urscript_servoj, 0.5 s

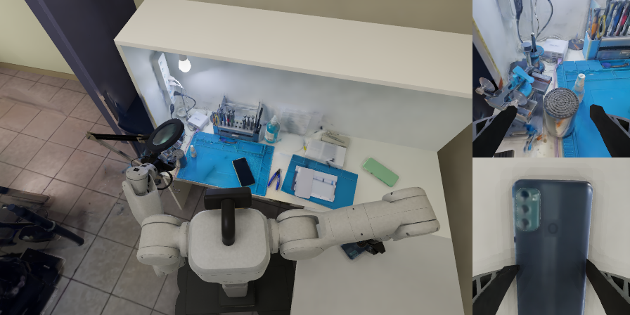R joints -94 28 15 -101 -24 -19 0, 68 -562 15, 0 0 -100, 88 48 0, 74. L joints 93 -82 -117 -119 27 51 -64, 465 294 163, 79 -23 -57, -29 -96 -2, 82. Camera -200 -25 1215, 52 0 -85, -4 -100 -2
servoj([-1.6446, 0.4921, 0.2544, -1.7598, -0.4247, -0.3304, 0.0075]) # right
rq_move(24) # right
servoj([1.6177, -1.4385, -2.0395, -2.0777, 0.4744, 0.8980, -1.1115]) # left
rq_move(0) # left

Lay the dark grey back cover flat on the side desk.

servoj([-1.6489, 0.4831, 0.2603, -1.7527, -0.4284, -0.3272, 0.0128]) # right
rq_move(45) # right
